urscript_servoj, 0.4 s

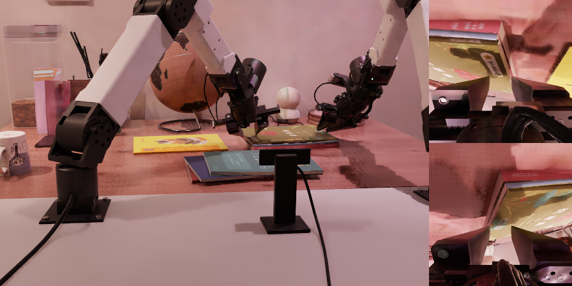R joints -3 121 70 4 -25 -7, 511 -251 35, 62 40 -67, -33 91 24, 30. L joints -40 135 93 -1 -16 -32, 489 -42 32, 70 -23 -68, 10 97 -22, 30. Camera -699 153 296, 97 -8 -24, -9 -100 0
servoj([-0.0541, 2.1119, 1.2275, 0.0735, -0.4430, -0.1232]) # right
rq_move(168) # right
servoj([-0.7016, 2.3522, 1.6174, -0.0108, -0.2880, -0.5530]) # left
rq_move(167) # left

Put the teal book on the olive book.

servoj([-0.0683, 1.9954, 1.2295, -0.0455, -0.3999, -0.1351]) # right
rq_move(171) # right
servoj([-0.6852, 2.2114, 1.5393, -0.0970, -0.3128, -0.5425]) # left
rq_move(171) # left
